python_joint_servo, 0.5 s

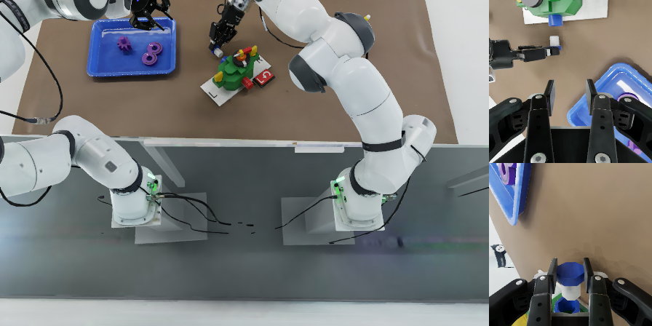R joints 50 53 -29 -69 67 94 -32, 502 125 34, -49 51 -70, 46 -53 -71, 34. L joints -44 -40 22 -145 -3 128 122, 409 254 261, 21 -37 -91, -59 69 -42, 37. Camera -281 14 1001, 31 -1 -95, 1 -100 1
right.servo_j([0.871, 0.929, -0.509, -1.202, 1.165, 1.640, -0.560])
right.gripper.move(0.034)
left.servo_j([-0.761, -0.696, 0.385, -2.539, -0.049, 2.229, 2.134])
left.gripper.move(0.037)

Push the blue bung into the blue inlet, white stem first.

right.servo_j([0.894, 0.889, -0.501, -1.267, 1.166, 1.687, -0.583])
right.gripper.move(0.000)
left.servo_j([-0.762, -0.696, 0.385, -2.539, -0.049, 2.231, 2.134])
